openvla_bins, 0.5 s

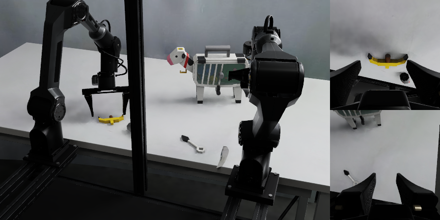R 259 -51 1233, 7 54 84, 99 7 -13, 44. L -189 4 1451, 5 99 11, 98 -7 18, 98. Camera 740, 0 -87 -49

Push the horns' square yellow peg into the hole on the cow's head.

128 128 128 128 128 128 110 128 136 130 128 128 127 252
